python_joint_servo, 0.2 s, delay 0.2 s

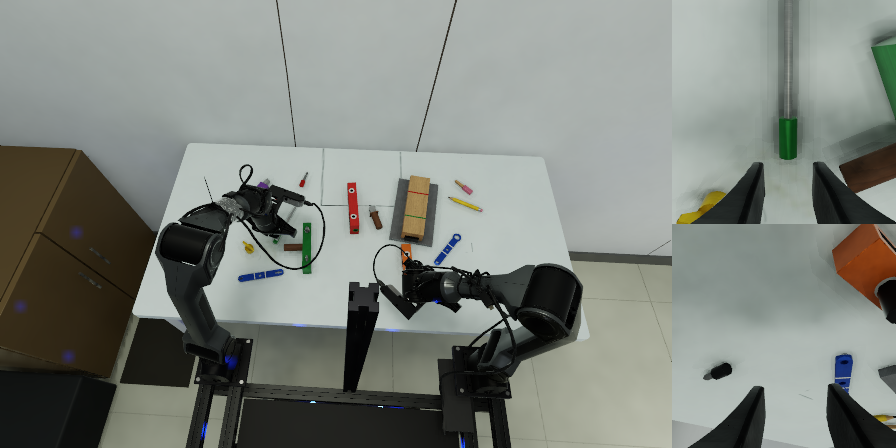R joints 62 87 -35 -38 60 -46, 185 -212 84, 36 -41 -84, 73 68 -2, 35. L joints -13 103 -59 0 42 7, 330 227 57, 9 -3 -100, -36 -93 0, 27. Camera -179 21 1016, 49 3 -87, 4 -100 -1
right.servo_j([1.074, 1.521, -0.606, -0.672, 1.043, -0.803])
right.gripper.move(0.035)
left.servo_j([-0.219, 1.796, -1.024, -0.004, 0.740, 0.119])
left.gripper.move(0.027)

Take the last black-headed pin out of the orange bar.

right.servo_j([1.185, 1.460, -0.539, -0.745, 0.946, -0.952])
right.gripper.move(0.036)
left.gripper.move(0.028)
